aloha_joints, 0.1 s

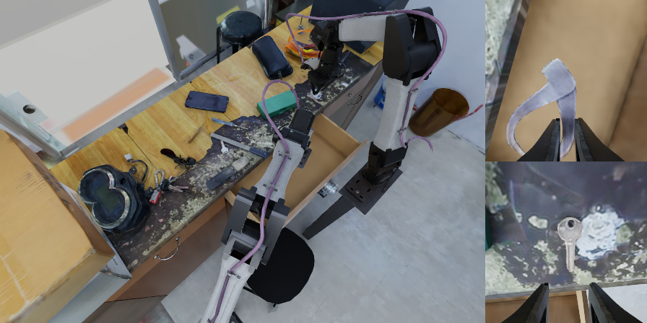R joints -22 116 83 -57 0 -14, 344 -476 59, -2 0 -100, -13 -99 0, 29. L joints -67 149 128 -47 2 4, 223 -205 35, 11 -37 -92, -95 -31 1, 10. Camera 44 180 764, 34 -30 -89, -67 -74 0
[-1.172, 2.593, 2.235, -0.817, 0.039, 0.073, 0.11, -0.377, 2.025, 1.441, -1.002, 0.002, -0.243, 0.32]

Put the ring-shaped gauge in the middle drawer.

[-1.175, 2.592, 2.223, -0.802, 0.042, 0.075, 0.03, -0.379, 2.028, 1.436, -0.989, -0.002, -0.244, 0.31]
